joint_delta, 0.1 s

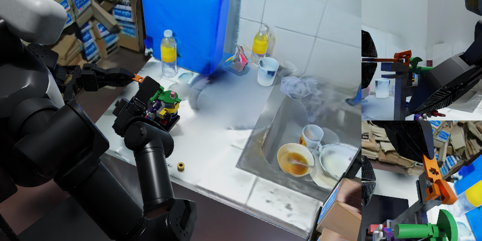R joints -16 -43 45 -131 -91 30 -38, 357 44 128, 47 66 -59, 39 -75 -53, 0. L joints -49 71 -101 -124 -34 21 35, 413 86 184, 70 -71 2, 1 -1 -100, 5. Camera -143 -708 1068, 46 46 -76, 71 -70 0

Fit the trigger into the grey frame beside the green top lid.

L499497500500501502497495
